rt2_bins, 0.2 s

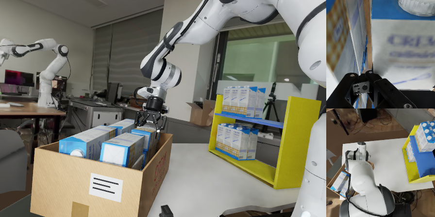R 539 223 181, -36 21 -91, -46 -89 -2, 69. Camera -176 382 359, 96 -29 -7, -28 -95 12

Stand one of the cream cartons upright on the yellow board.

0 131 127 159 128 128 128 169
